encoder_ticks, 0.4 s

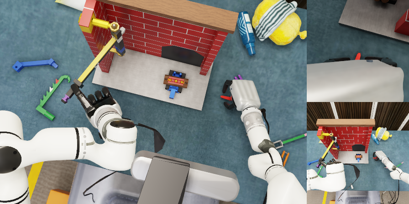R joints 55 -94 -2 -51 -65 35 22, 498 -196 8, -13 49 -86, 97 25 0, 29, tips -13 74 129, -11 126 134, -17 90 80, -35 89 75, -54 94 72. L joints -111 -51 -28 -97 -108 84 -119, 366 220 354, 39 92 -2, -1 -1 -100, 29, tips 21 70 129, 23 121 135, 24 86 78, 40 87 71, 58 93 65. Camera 195 -17 1360, 17 4 -98, 21 -98 0
2676,979,2021,1465,1303,2448,2293,29,-13,74,129,-11,126,134,-17,90,80,-35,89,75,-54,94,72,787,1463,1729,946,819,3007,696,29,21,70,129,23,121,135,24,86,78,40,87,71,58,93,65

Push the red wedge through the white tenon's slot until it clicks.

2675,967,2022,1474,1307,2452,2285,9,-13,81,127,-11,120,132,-17,90,80,-35,89,75,-54,94,72,787,1463,1729,946,819,3007,696,35,21,70,129,23,121,135,24,86,78,40,87,71,58,93,65
